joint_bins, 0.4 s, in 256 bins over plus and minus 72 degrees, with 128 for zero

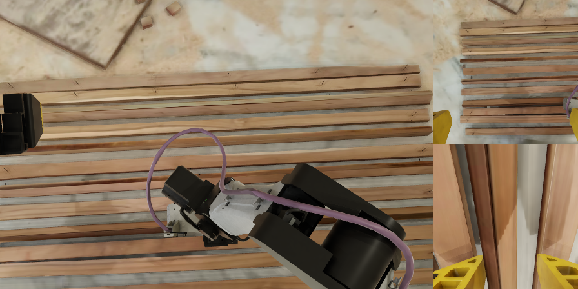R joints 51 118 51 -19 6 -39, 209 -5 28, 12 -2 -99, 99 0 12, 41. L joints 12 78 97 -83 5 11, 276 278 419, 46 0 -89, 0 -100 -1, 94. Camera 55 10 922, 33 -2 -94, -5 -100 0

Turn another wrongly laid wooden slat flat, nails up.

128 128 129 126 126 128 24 128 128 128 128 128 128 255
